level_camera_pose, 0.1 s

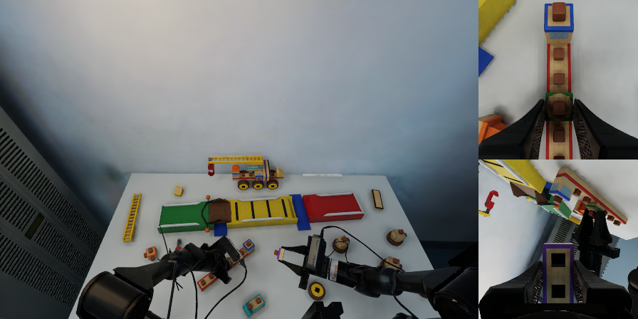R 126 725 304, -88 24 41, -29 41 -86, 31. L -57 833 322, 39 87 29, 60 0 -80, 30. Camera 872, -1 72 70, 100 1 0
R532681326412524541471541414031 L486708331539587529560500420030

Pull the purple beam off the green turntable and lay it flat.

R532681326412524541471541414000 L485709329539588528560499420000
